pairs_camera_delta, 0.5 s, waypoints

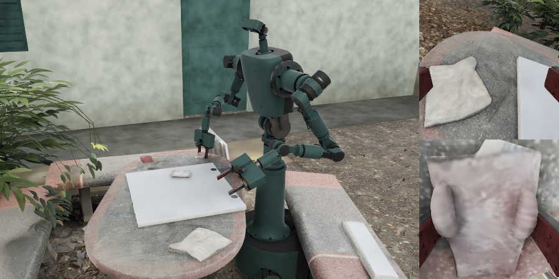R -42 93 2334, -9 96 27, -63 -27 73, 59. L 63 178 1510, -86 48 -17, -45 -55 71, 86. Camera 902, 0 -94 -34

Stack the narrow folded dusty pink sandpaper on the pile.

R: position x=-1 y=-33 z=-19 rotation rx=-0.1 ry=+0.0 rz=+0.1 grip=-6 | L: position x=+0 y=+0 z=-1 rotation rx=-0.1 ry=-0.1 rz=-0.1
